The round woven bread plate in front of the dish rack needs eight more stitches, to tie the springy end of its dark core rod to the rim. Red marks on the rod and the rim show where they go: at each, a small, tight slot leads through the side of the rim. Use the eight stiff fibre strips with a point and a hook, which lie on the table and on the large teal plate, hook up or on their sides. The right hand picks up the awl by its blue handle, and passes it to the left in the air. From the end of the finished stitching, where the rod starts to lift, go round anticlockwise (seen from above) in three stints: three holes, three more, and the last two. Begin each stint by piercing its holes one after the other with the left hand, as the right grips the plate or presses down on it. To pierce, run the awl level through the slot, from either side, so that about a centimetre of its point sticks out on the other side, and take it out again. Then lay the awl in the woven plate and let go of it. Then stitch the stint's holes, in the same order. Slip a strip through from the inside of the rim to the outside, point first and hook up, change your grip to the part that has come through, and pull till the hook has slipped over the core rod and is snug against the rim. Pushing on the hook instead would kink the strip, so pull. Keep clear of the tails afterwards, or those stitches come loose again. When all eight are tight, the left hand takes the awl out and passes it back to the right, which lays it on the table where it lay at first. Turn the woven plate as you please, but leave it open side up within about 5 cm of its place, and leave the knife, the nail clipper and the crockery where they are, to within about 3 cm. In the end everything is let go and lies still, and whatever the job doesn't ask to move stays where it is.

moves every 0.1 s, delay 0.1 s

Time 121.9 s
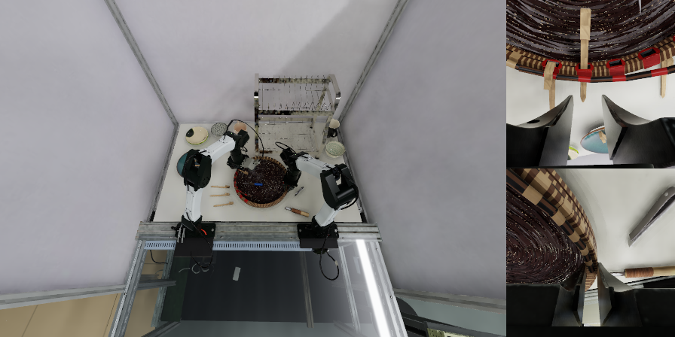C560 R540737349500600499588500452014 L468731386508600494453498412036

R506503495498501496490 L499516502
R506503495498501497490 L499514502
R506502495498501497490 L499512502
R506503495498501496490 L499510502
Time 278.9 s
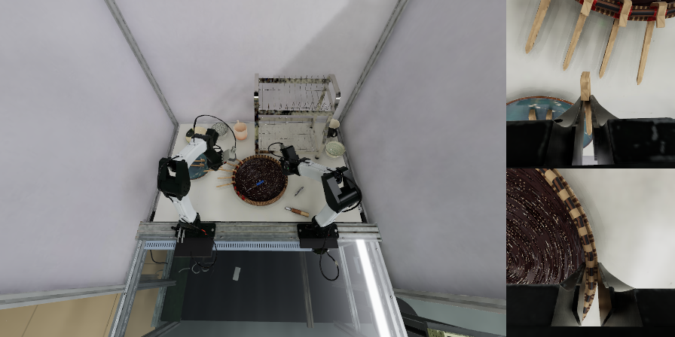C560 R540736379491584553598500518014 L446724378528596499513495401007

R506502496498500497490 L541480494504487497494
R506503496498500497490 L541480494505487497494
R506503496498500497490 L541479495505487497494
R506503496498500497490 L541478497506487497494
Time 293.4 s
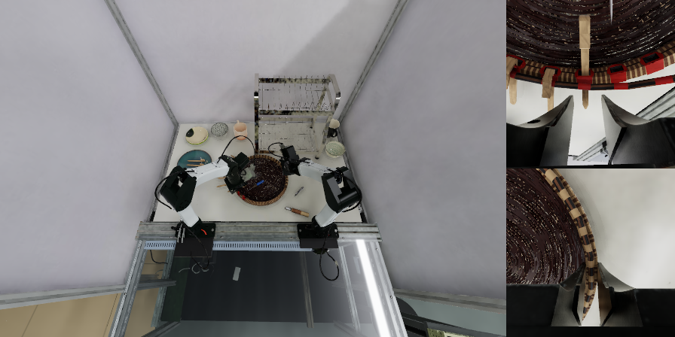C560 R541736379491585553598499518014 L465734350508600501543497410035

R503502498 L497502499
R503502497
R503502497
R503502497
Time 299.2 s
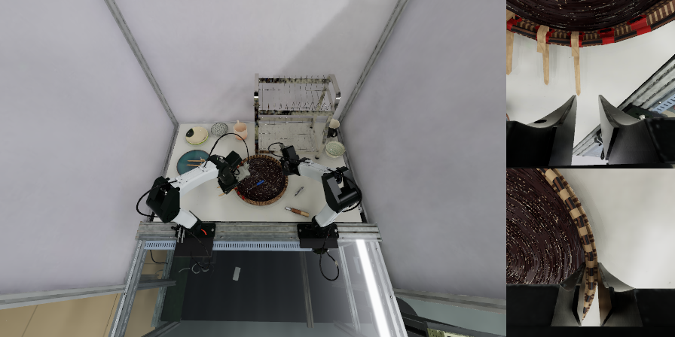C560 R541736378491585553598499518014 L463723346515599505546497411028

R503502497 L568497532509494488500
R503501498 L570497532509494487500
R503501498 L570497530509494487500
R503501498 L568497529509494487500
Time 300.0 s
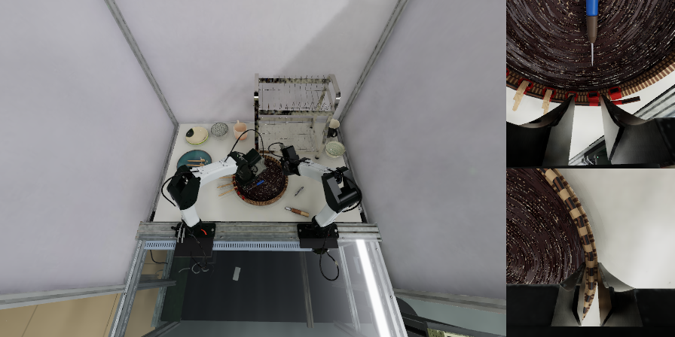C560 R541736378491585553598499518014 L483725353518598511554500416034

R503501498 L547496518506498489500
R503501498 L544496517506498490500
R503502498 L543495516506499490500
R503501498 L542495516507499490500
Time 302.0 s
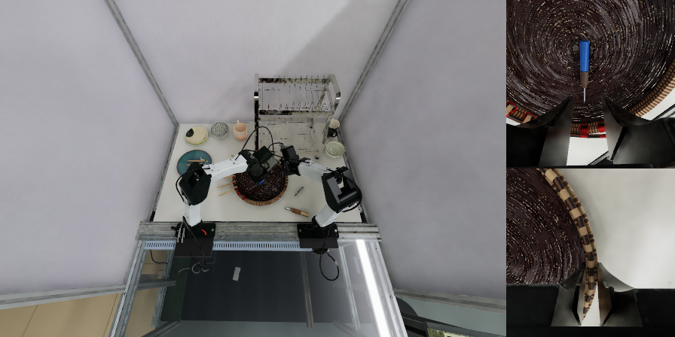C560 R541736378491585553598499518014 L500725359527595519557500418036

R503501498
R503501498
R503501498
R503501498
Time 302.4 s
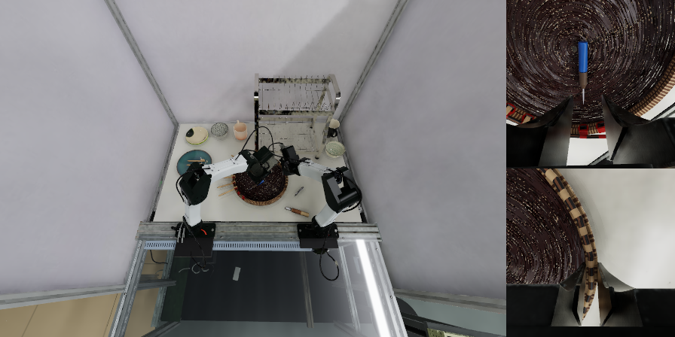C560 R541736378491585553598499518014 L500725359527595518557499418036

R503502498
R503502498 L497511500
R503501498 L496523502500502501500
R503502498 L495532503
R503502498 L493537501499503502500
R503502498 L492532501499503502500
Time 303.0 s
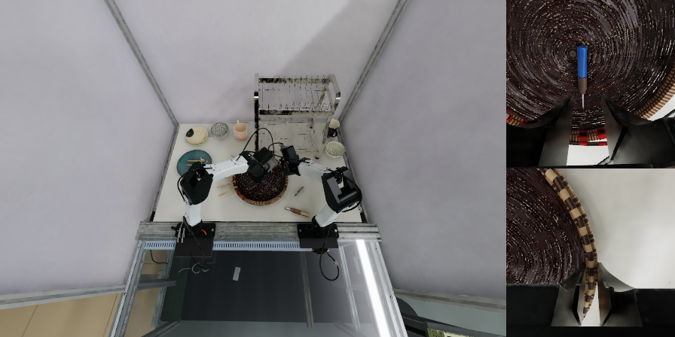C560 R541736378491585553598499518014 L501730359527595517556499417036

R503501498 L493525503
R503502498 L494520503
R503501498 L493517502
R503502498 L493518500
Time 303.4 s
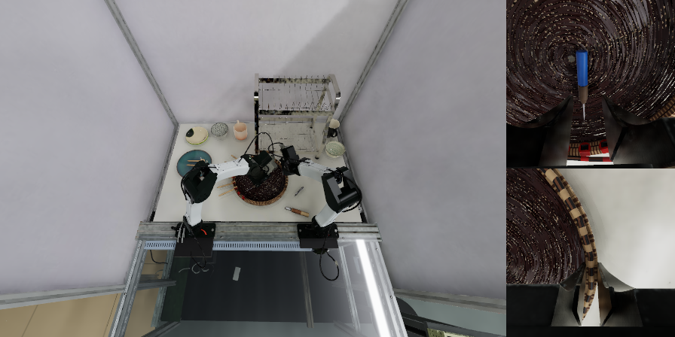C560 R541736378491585553598499518014 L501735360528594517555499416036

R503502498 L492518500
R503501498 L492517499
R503501498 L491518499
R503501498 L491518499
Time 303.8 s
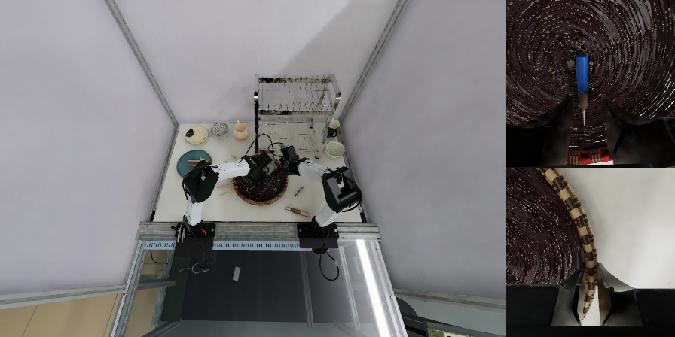C560 R541736378491585553598499518014 L501738360529594517555499416036

R503501498 L491518499
R503502498 L490515498
R503502498 L490512498
R503501498 L490509498
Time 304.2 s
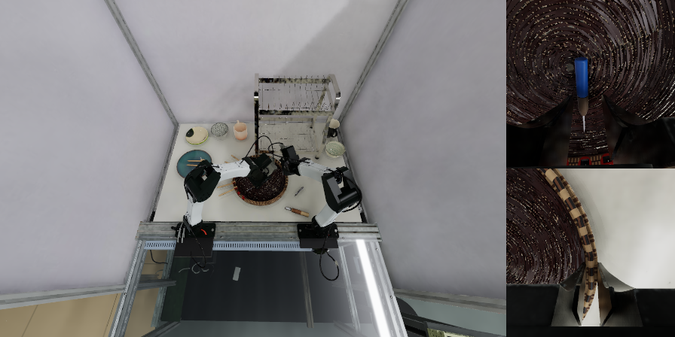C560 R541736378491585553598499518014 L501740360529594517554499416036

R503501498 L491508498
R503501498 L490508498
R503501498 L491507498
R503502498 L494504499
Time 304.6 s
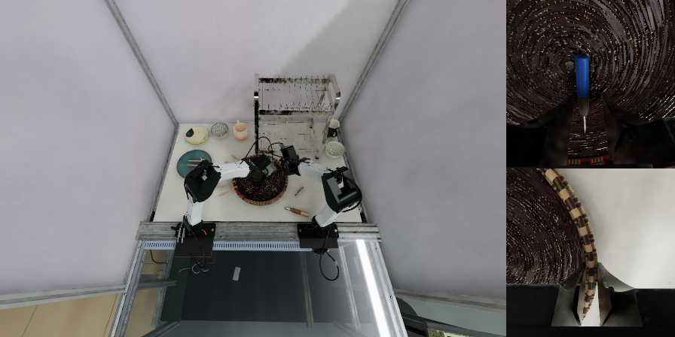C560 R541736378491585553598499518014 L499742360527595517554499416036

R503502498 L498501500
R503501498 L498501500
R502501499 L498500500
R501500500 L498500500
R501500500499500498537 L498500500500500500464
R501500500499500498537 L498500500500500500464
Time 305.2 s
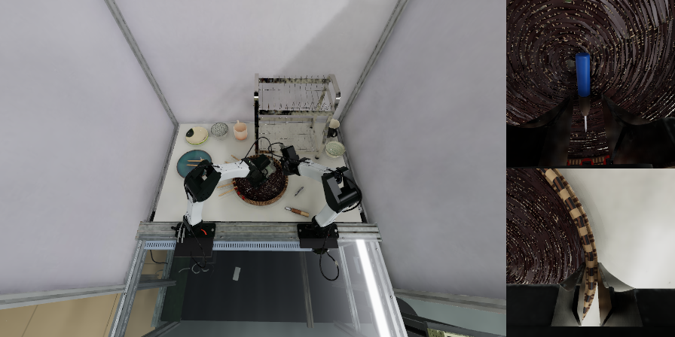C560 R541736378492585552598498517017 L499742360527595517554499416025

R500499501499500499533 L498500499500500500476
R491493505502499503500 L498500499500500501488
R489493505502498504500 L498500499500500501488
R489493505502498504500 L498500499500500501488
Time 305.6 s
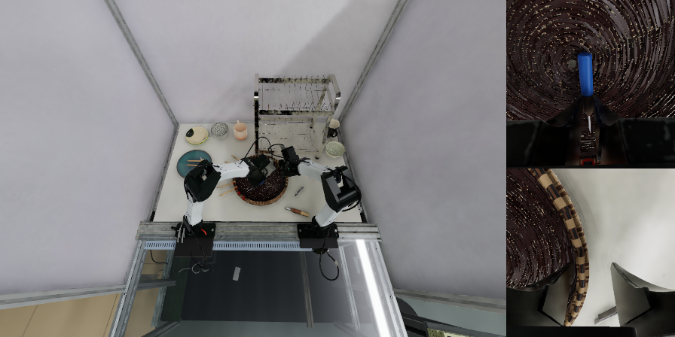C560 R544738377497587549599494516050 L499742360528595517554499416013

R489493505502498504500 L498500499
R489482505502498504500 L498500499
R489471505502498504500 L498500499
R488462507503497504500 L498491498
R486454512506496506500 L497482498
R479454524512491509500 L495476497501499500490
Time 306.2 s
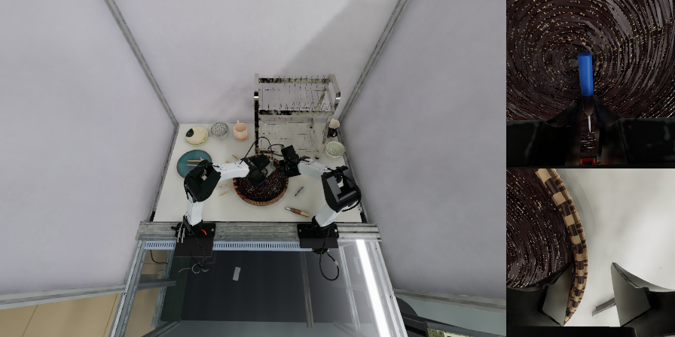C560 R546737373501590543598491516050 L499742360528595516554499416013

R472455536518486512500 L494470497
R467460546522481515500 L491469497503496497490
R462461553525477517500 L490470499505494495490
R462462550524481517500 L492476500505494495490
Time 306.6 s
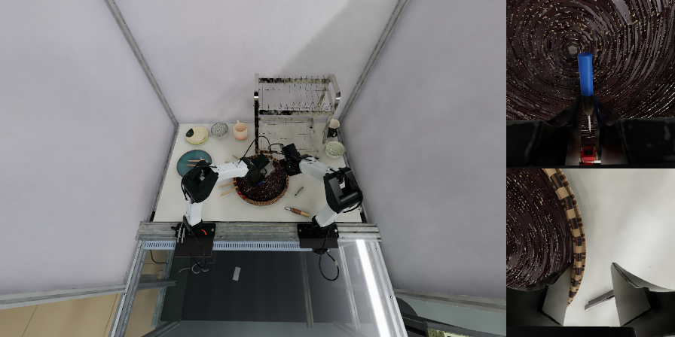C560 R546734377496588547596491526050 L496738358527595516554499416013

R461468547523482517500 L490484500505492494490
R460475542522482516500 L490489502507490492490
R463485537519485515500 L492490503506491493490
R467491530516488514500 L498485507507492494490
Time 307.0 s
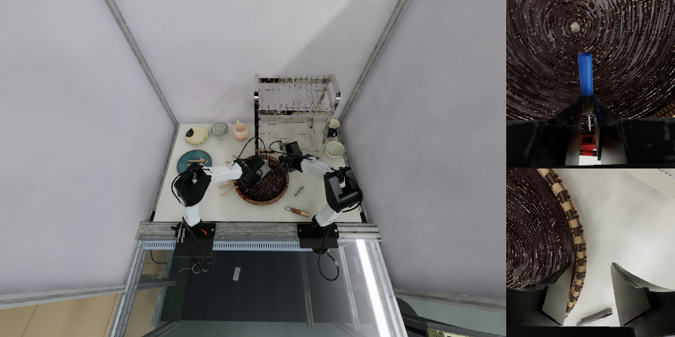C560 R544734383487583554593492535050 L491738355529594518558498419013

R468489528515490513500 L506483511506494495490
R469484527515492514500 L506486509506496496490
R471484525514493513500 L505486508505496496490
R473486522512494512500 L505486508505497496490
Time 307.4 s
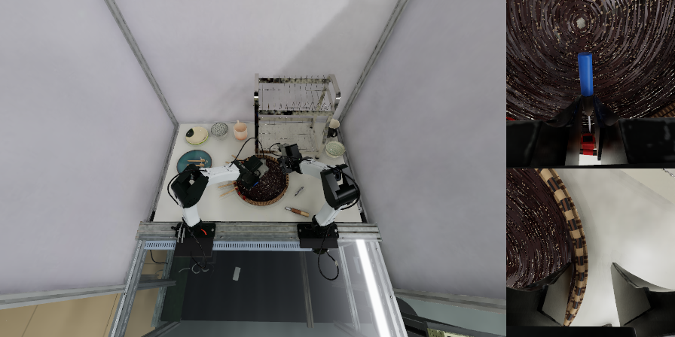C560 R543737385484581556592492538050 L491737356530593520560498420013

R474486520511494511500 L504487506504497497490
R475488518509494511500 L503490505503498498490
R476491517509494510500 L502495503
R477494515508495510500 L502499501
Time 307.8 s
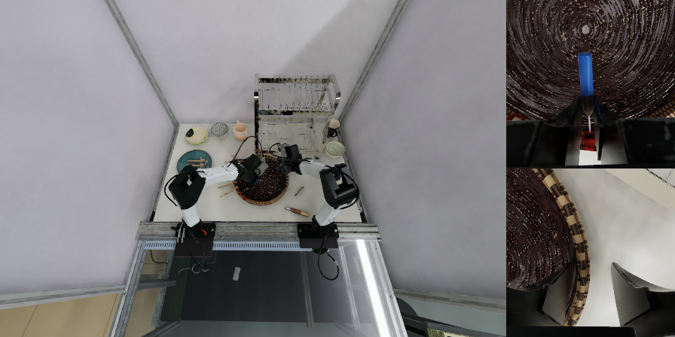C560 R541738387482579558592493539050 L492734358532592524562499422013

R478493514508495509500 L502500501
R479492513507495509500 L502500501
R480492511506495508500 L502499500
R481491511506495508500 L502499500
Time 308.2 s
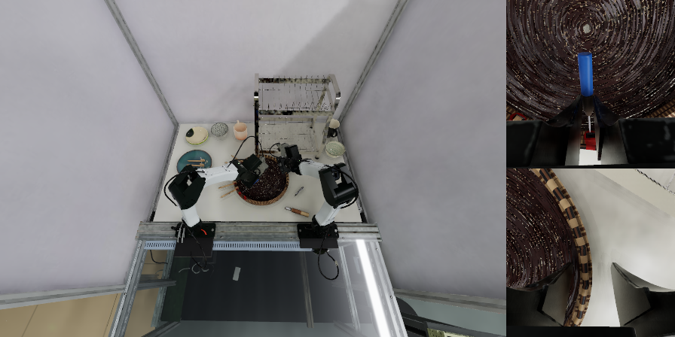C560 R541738388480578560592493539050 L492734358532592525563499422013

R481491510505495508500 L502500500
R481491510505495507500
R482491510505495507500
R481491510505495508500
R481491510505495508500
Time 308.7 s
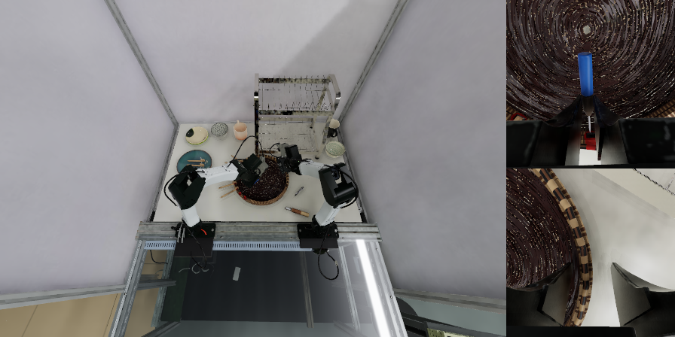C560 R541738388480578560592493539050 L492734358532591525563499422013

R482491510505495507500
R481491510505495508500
R481491510505495507500
R481491510505495507460
R482491510505495507460
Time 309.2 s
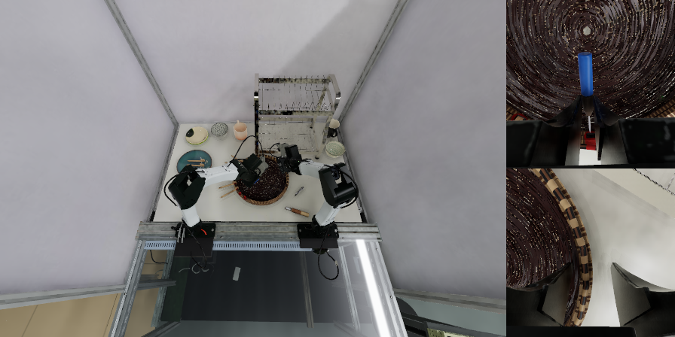C560 R540738388479578560592494540039 L492734358532591525563499422013

R483491510505496507461
R486491509505496505479 L499502499
R486491509505496505479 L499502499
R486491509505496505479 L499502499
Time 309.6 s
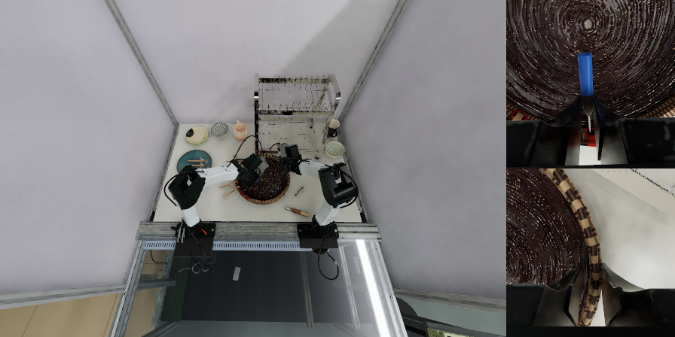C560 R540738388478577560592496540023 L492734358532591525563499422013

R486493509505496505490 L499502499
R486495509505496505490 L499502499
R486495509505496505490 L499501499
R486495509505496505490
R487495508505497504490
R487495508505497504490
R487496508505497504490
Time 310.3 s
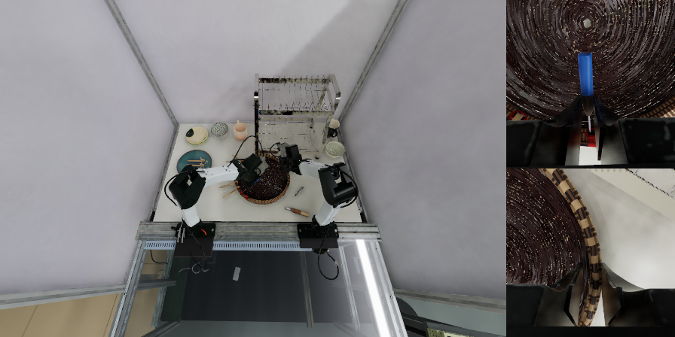C560 R539738388477577560592496540023 L492734358532591525563499422013

R488495508505497504490
R489495508505497504490
R489495508505497504490
R495497504502498502490
R500499499500499500490
R499499499500499500523 L503500502
R498499499500499500523 L506500505
R498494499500499500521 L508500507
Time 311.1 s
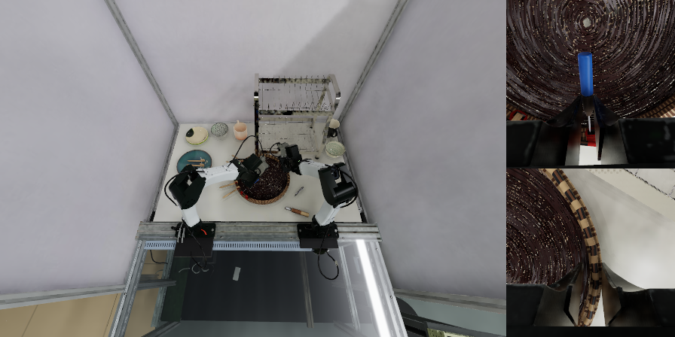C560 R540739388479578559592495539042 L493734359532591525563499422013

R494485502502498502500 L507501506
R493482503502498502500 L505501504
R493482503502498503500 L503501502
R493479503502498503500
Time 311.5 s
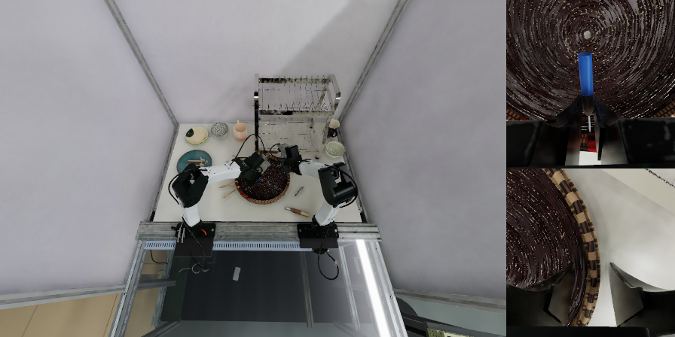C560 R541739387480578559592495539044 L495734361532591525563499422013

R492476504503498503500
R491473505503498503500
R490470507504498504500
R489470509505498504500
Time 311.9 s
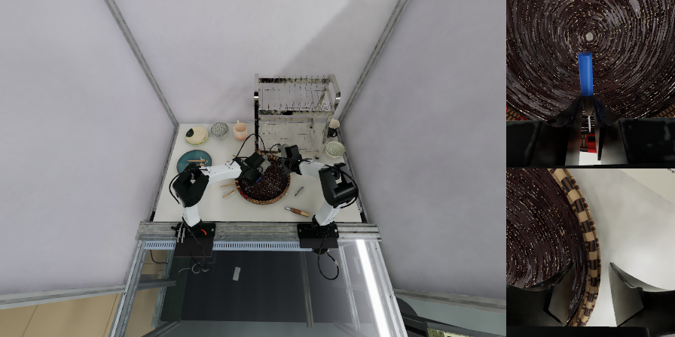C560 R542739385481581555592494539044 L495734361532591525563499422013

R488470512507498505500
R487470514508498506500
R486470515508498506500
R486470515509497506500
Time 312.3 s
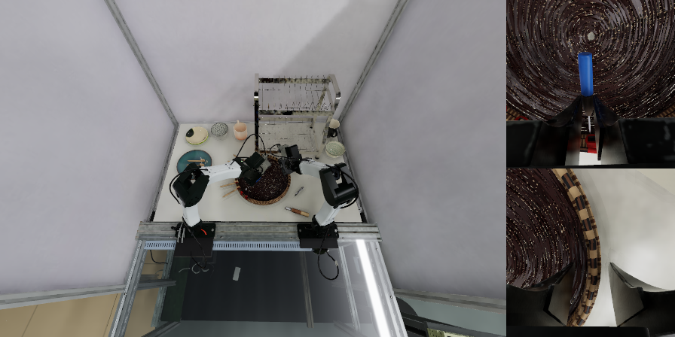C560 R542739384482582554592494539044 L495734361532592525563499422013

R486470516509498506500
R486471516509498507500
R486475516509498507500
R490484511506498505500
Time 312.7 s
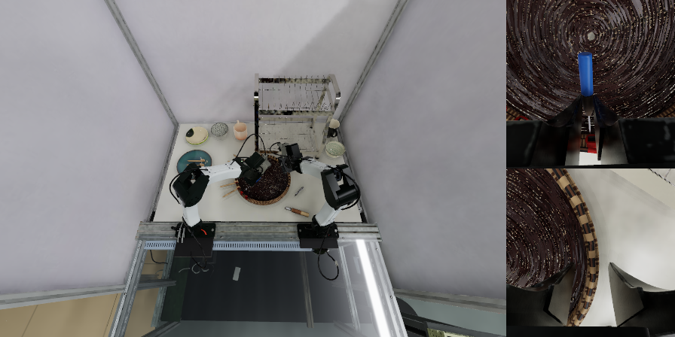C560 R542735386481580557592494539044 L495734361532592525563499422013

R492494506503498504500
R495499504501499502500
R496500504
R497501503
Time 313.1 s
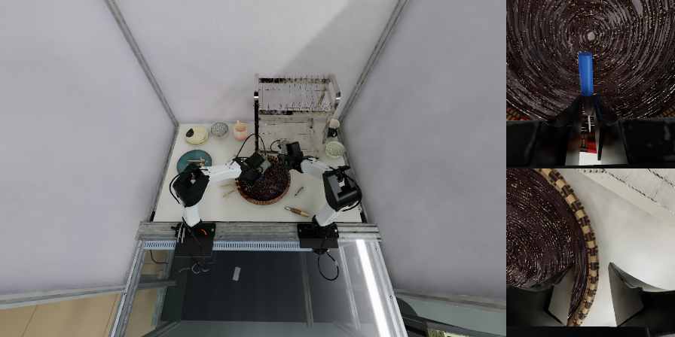C560 R540732388478577559592495540044 L495734361532592525563499422013

R499502502
R500504500
R500504499
R500504499
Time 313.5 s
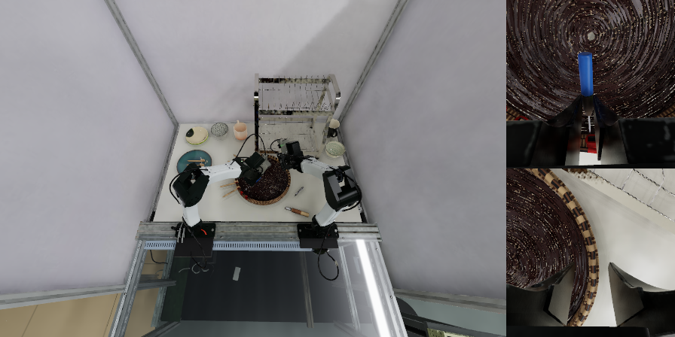C560 R540731389478577560592495540044 L495734361532592525563499422013

R501504499
R501502499
hold
hold
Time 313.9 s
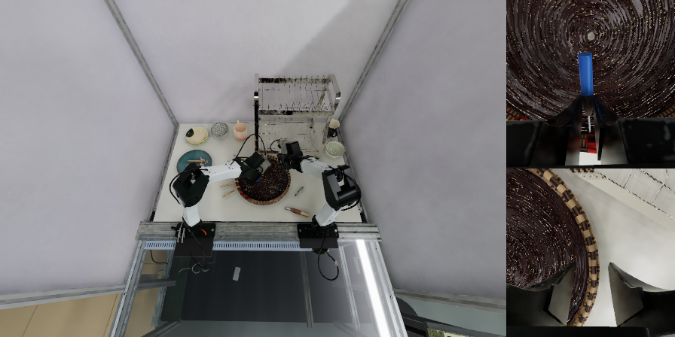C560 R540732389478577560591495540044 L495734361532592525563499422013

hold
R500504499
R500507499
R500507499
R500510499
R501512498
R501512497
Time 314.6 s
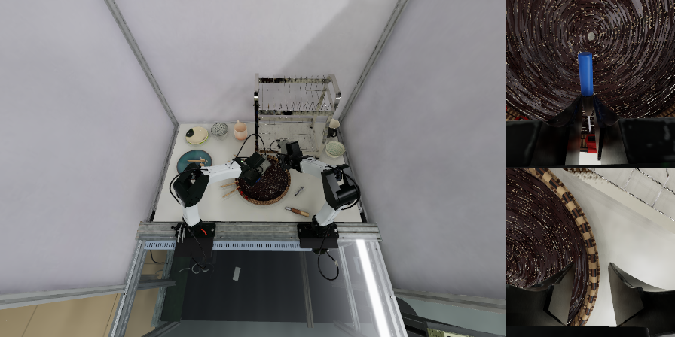C560 R539733390478577560592495540044 L495734361532592525563499422013

R502511496
R502510494
R503510493499500500460
R503510492498500500460
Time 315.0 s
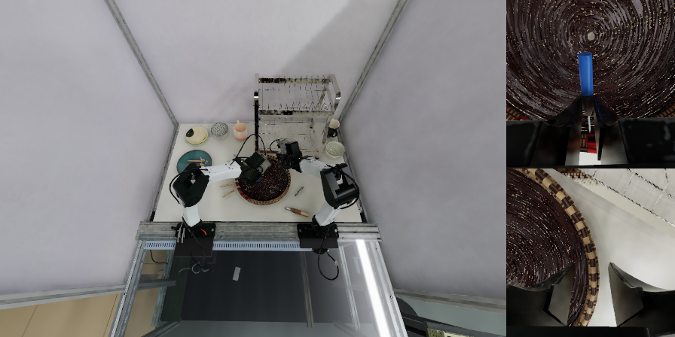C560 R539733391477576561592495540031 L495734361532592525563499422013

R503511492498500499470
R503510491497500499487
R503510491497500499487
R503510491497500499487
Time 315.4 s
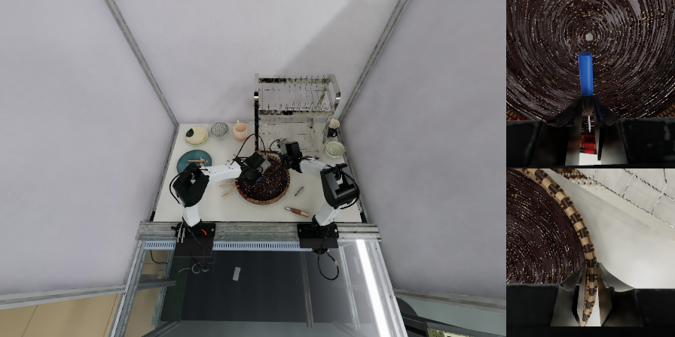C560 R539733391477575562591495540014 L495734361532592525563499422013

R503512491497501499490
R503514491496501499490
R503514491496501499490
R503514490496500499490
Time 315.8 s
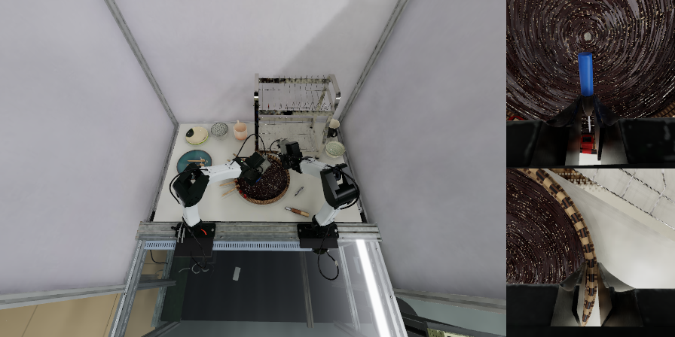C560 R539733391477574563591495540014 L495734361532592525563499422013

R503514490495501499490
R504514490495501499490
R504514489495501499490
R504514489495501499490
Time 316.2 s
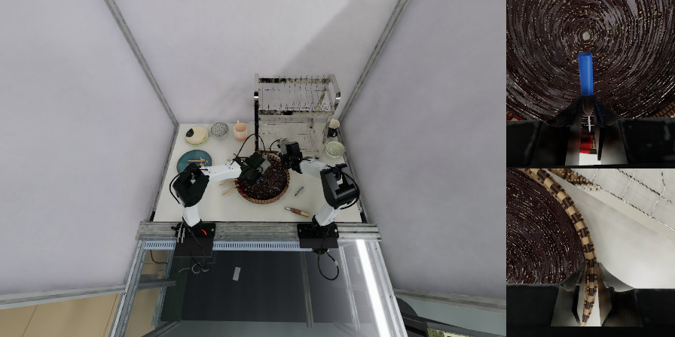C560 R539733391477574563591495540014 L495734361532592525563499422013

R504514489495501499490
R504514489494501499490
R504514489494501498490
R504514489494501498490 L498500501500503500490
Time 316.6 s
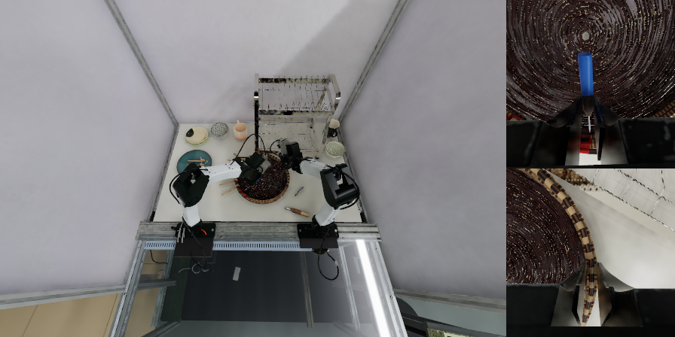C560 R539733391476573564591494540014 L495734361532592525563499422013

R504514489494501498490 L497499502499507501490
R504514489494501499490 L497499502500507501490
R504514489494501499490 L498499502499505501490
R504514489494501499490 L498499502
R504514489494501498490 L498499501
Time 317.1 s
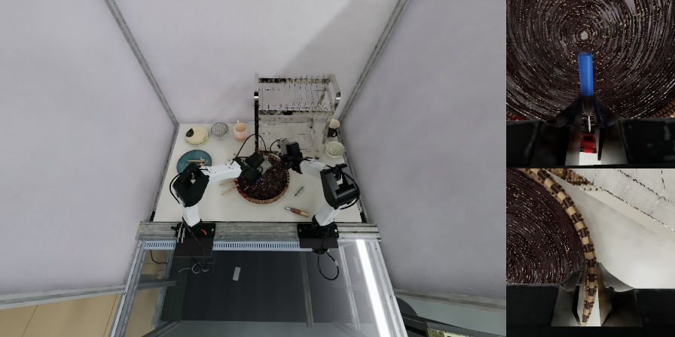C560 R539733391476573564591494540014 L495734361532592524558501419013

R504514489494501498490 L498500501
R504514489494501498490 L498500501
R504514489494501499490
R504514489494501499490
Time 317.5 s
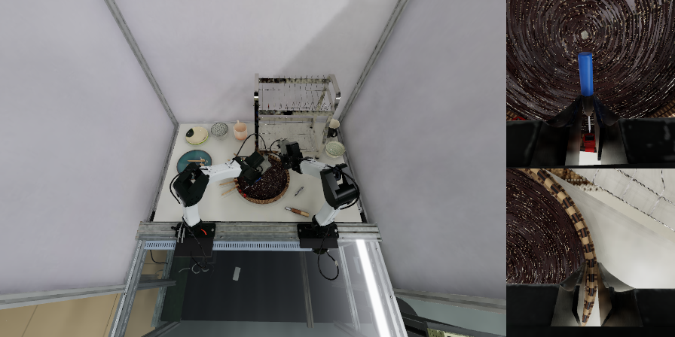C560 R539733391476573564591494540014 L494734361532592523558500419013

R504514489494501499490
R504514489494501498490
R504514489494501498490
R504514489494501498490
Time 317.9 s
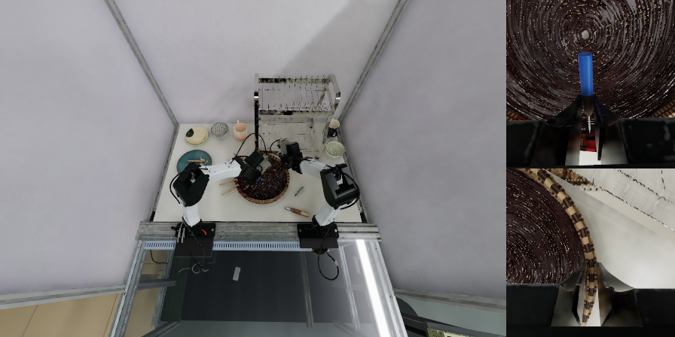C560 R539733391476573564591494540014 L494734361532592522558500418013

R504514489494501499490 L498500499
R504514489494501499490 L496501497499499502490
R504514489494501499490 L495502496
R504514489494501498490 L493502495498499503490
R504514489494501498490 L494503496498499503490
R504514489494501498490 L494503496498499503490
R504514489494501499490 L496502497
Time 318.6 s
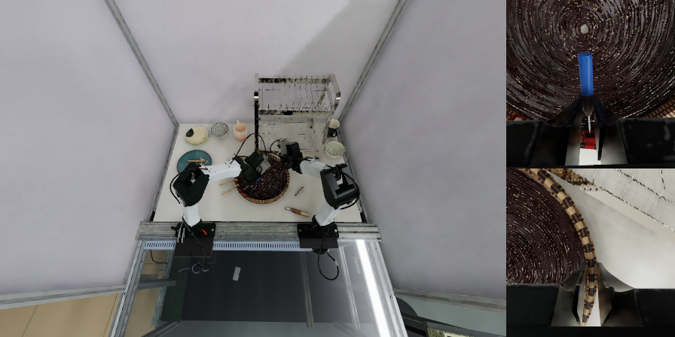C560 R539733391476573564591494540014 L493734360530593521558499418013

R504514489494501499490 L497501498
R504514489494501499490 L498500499
R504514489494501498490
R504514489494501498490
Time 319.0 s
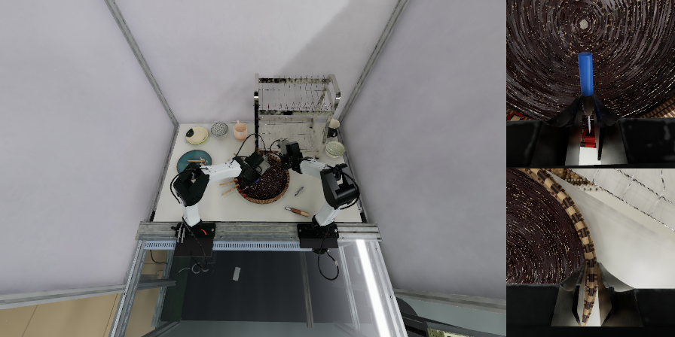C560 R539733391476573564591494540014 L492735359529594520558499418013

R504514489494501498490
R504514489494501499490
R504514489494501499490
R504514489494501499490 L498500500
R504514489494501498490 L497501499
R504514489494501498490 L496501497499500501490
R504514489494501498490 L494502496
R504514489494501499490 L492503494498500503490
R504514489494501499490 L490504492497500504490
R504514489494501499490 L490504492497500503490
R504514489494501498490 L490504492497500504490
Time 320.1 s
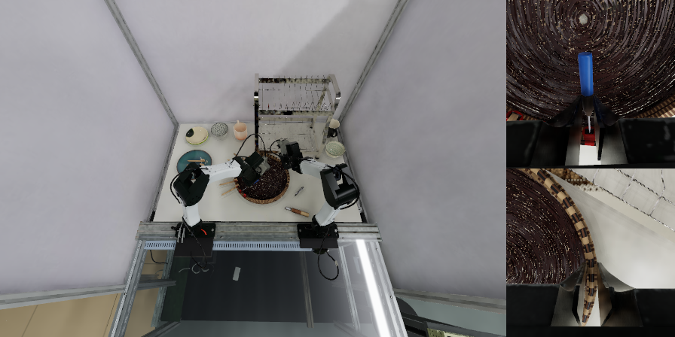C560 R539733391476573564591494540014 L491735358527595518558499418013

R504514489494501498490 L489504492497500504490
R504514489494501498490 L487505491497500504490
R504514489494501499490 L486505489496500505490
R504514489494501499490 L484505488495500506490
R504514489494501499490 L485505488495500506490
R504514489494501498490 L485505488496500505490
R504514489494501498490 L486505489496500505490
R504514489494501498490 L489504491497500504490
